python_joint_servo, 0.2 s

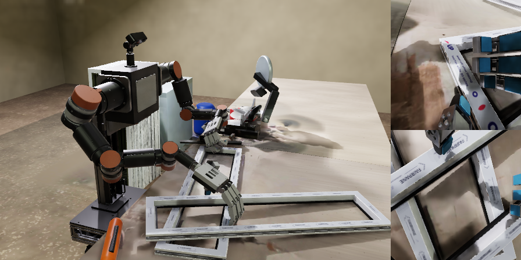R joints 145 -73 32 60 -7 -48 -116, 629 -459 82, -30 5 -95, -68 69 25, 140, tips -101 -34 150, -163 -200 128, -134 -218 125, -102 -232 126. L joints -106 -86 -96 77 -76 -95 -57, 445 214 33, 53 17 -83, 42 -90 9, 22, tips -99 70 132, -102 120 137, -60 110 119, -34 123 112. Camera 990 -1678 863, -32 88 -34, 94 34 0
right.servo_j([2.539, -1.267, 0.564, 1.043, -0.118, -0.839, -2.018])
right.gripper.move(0.140)
right.move_thumb(-0.101, -0.034, 0.150)
right.move_index(-0.163, -0.200, 0.128)
right.move_middle(-0.134, -0.218, 0.125)
right.move_ring(-0.102, -0.232, 0.126)
left.servo_j([-1.848, -1.494, -1.677, 1.339, -1.326, -1.653, -0.993])
left.gripper.move(0.022)
left.move_thumb(-0.099, 0.070, 0.132)
left.move_index(-0.102, 0.120, 0.137)
left.move_middle(-0.060, 0.110, 0.119)
left.move_ring(-0.034, 0.123, 0.112)

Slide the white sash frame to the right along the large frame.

right.servo_j([2.546, -1.249, 0.571, 1.020, -0.105, -0.817, -2.025])
right.gripper.move(0.142)
right.move_thumb(-0.102, -0.034, 0.150)
right.move_index(-0.163, -0.199, 0.128)
right.move_middle(-0.135, -0.219, 0.125)
left.gripper.move(0.021)
left.move_thumb(-0.100, 0.071, 0.132)
left.move_index(-0.102, 0.120, 0.138)
left.move_middle(-0.061, 0.110, 0.120)
left.move_ring(-0.034, 0.122, 0.111)
